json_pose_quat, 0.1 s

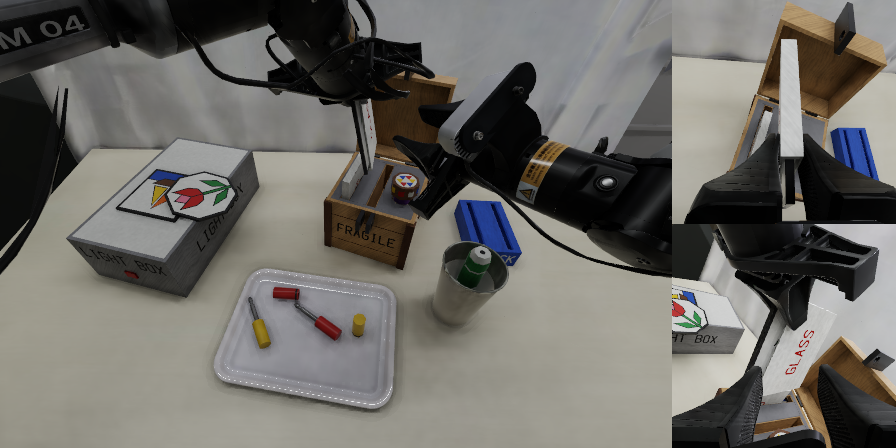R 353 -112 295, 77 61 -17, 61 -63 49, 38. L 423 -43 304, 68 -26 -69, -12 -96 24, 12. Camera 20 -22 492, 68 0 -73, 2 -100 1
{"right": {"position": [0.353, -0.112, 0.295], "rotation": [0.050, -0.633, -0.427, -0.644], "gripper": 0.038}, "left": {"position": [0.423, -0.043, 0.304], "rotation": [0.135, 0.919, -0.012, 0.370], "gripper": 0.012}}

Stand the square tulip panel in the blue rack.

{"right": {"position": [0.367, -0.063, 0.299], "rotation": [0.022, -0.552, -0.518, -0.653]}, "left": {"position": [0.401, -0.008, 0.319], "rotation": [0.187, 0.924, 0.124, 0.309], "gripper": 0.000}}
